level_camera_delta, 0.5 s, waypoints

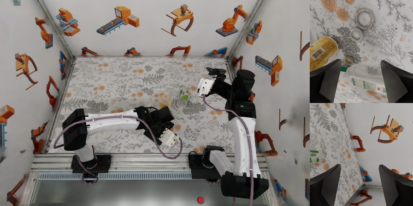R 226 600 476, -63 24 74, 26 -83 50, 67. L 20 838 318, 35 93 10, -57 29 -77, 71. Camera 944, 1 87 49, 100 -1 0

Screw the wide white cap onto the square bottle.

R497492496502498500500 L543524488498530524495
